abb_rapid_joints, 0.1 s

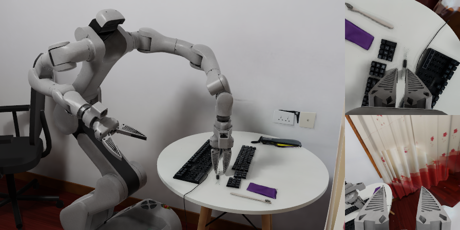R joints -123 16 13 -168 20 -29 10, 356 -273 245, 94 -2 -35, -12 -95 -28, 119. L joints -29 23 97 -74 -54 75 -30, 531 115 30, -1 0 -100, -86 -51 1, 28. Base. Camera 1195 -1260 842, -52 78 -34, 83 56 0
T_ROB_R: MoveAbsJ [-122.8,15.6,12.5,-168.4,20.3,-28.7,9.9], vmax, fine, tool0;
T_ROB_R: g_MoveTo 119.2;
T_ROB_L: MoveAbsJ [-29.5,22.9,96.9,-74.0,-53.8,75.4,-29.5], vmax, fine, tool0;
T_ROB_L: g_MoveTo 28.5;
Set_base [0.0,0.0,0.0];

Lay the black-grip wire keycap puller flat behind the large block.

T_ROB_R: g_MoveTo 119.0;
T_ROB_L: MoveAbsJ [-33.4,19.9,102.9,-72.0,-56.4,71.6,-31.2], vmax, fine, tool0;
T_ROB_L: g_MoveTo 29.3;
Set_base [-0.1,0.0,0.0];
